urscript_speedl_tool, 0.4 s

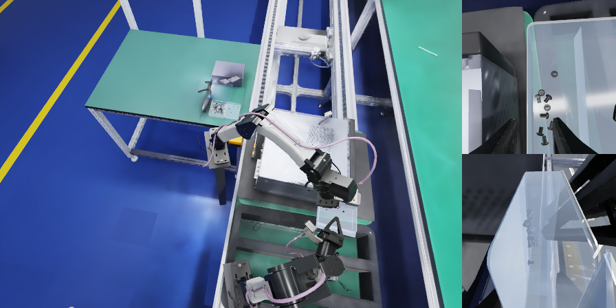R 371 873 190, 45 5 89, -1 -100 6, 30. L 376 857 261, 52 85 -14, -29 2 -96, 27. Camera 1035, 0 88 47, 100 0 0

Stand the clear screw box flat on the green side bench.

speedl(in_tool([-0.002, -0.002, 0.000, 0.01, -0.01, 0.00]), a=5) # right
rq_move(255) # right
speedl(in_tool([0.001, -0.001, 0.016, -0.02, 0.00, -0.02]), a=5) # left
rq_move(255) # left
